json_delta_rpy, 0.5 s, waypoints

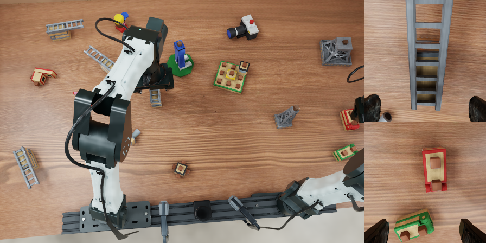R 219 -473 121, 5 -2 -100, -6 -100 2, 62. L 364 122 83, -4 1 -100, 5 -100 -2, 68. Camera -4 50 883, 31 -1 -95, -7 -100 -1

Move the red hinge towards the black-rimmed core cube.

{"right": {"position": {"x": 4.4, "y": -18.0, "z": -31.1}, "rotation": {"roll": 0.9, "pitch": 2.7, "yaw": 5.6}, "grip": 0.65}, "left": {"position": {"x": 2.2, "y": -1.8, "z": 10.1}, "rotation": {"roll": -0.4, "pitch": -1.2, "yaw": 0.0}, "grip": 0.72}}
